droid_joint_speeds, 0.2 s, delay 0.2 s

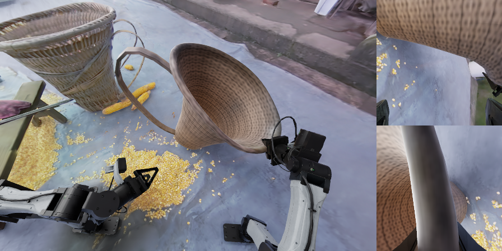R joints -20 63 85 -64 -24 63, 281 -379 364, 78 15 -60, -56 -23 -79, 24. L joints -92 60 69 -37 -50 -89, 121 64 367, 75 -59 -31, -3 -49 87, 80. Camera -86 -66 900, 63 1 -77, 5 -100 2

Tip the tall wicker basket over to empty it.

[-0.57, -0.35, -0.76, 0.30, -0.54, -0.14, 1.00, 0.00, 0.00, 0.00, 0.00, 0.00, 0.00, 0.18]
